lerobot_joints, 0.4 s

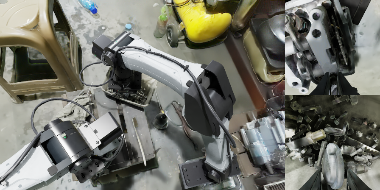R joints 37 125 103 -74 -1 52, 315 -72 53, -9 -6 -99, -25 -96 8, 31. L joints -64 88 70 -74 1 1, 108 81 121, -4 2 -100, -90 -43 3, 10. Camera 57 -2 716, 33 -18 -93, -21 -97 11
{"right_j1.pos": 36.9, "right_j2.pos": 125.2, "right_j3.pos": 102.7, "right_j4.pos": -73.7, "right_j5.pos": -0.6, "right_j6.pos": 51.7, "right_grip.pos": 32, "left_j1.pos": -63.8, "left_j2.pos": 87.9, "left_j3.pos": 70.1, "left_j4.pos": -74.3, "left_j5.pos": 1.4, "left_j6.pos": 0.8, "left_grip.pos": 11}

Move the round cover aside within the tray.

{"right_j1.pos": 36.9, "right_j2.pos": 125.2, "right_j3.pos": 102.7, "right_j4.pos": -73.7, "right_j5.pos": -0.6, "right_j6.pos": 51.7, "right_grip.pos": 33, "left_j1.pos": -64.0, "left_j2.pos": 71.9, "left_j3.pos": 54.7, "left_j4.pos": -58.8, "left_j5.pos": 1.1, "left_j6.pos": 0.4, "left_grip.pos": 0}
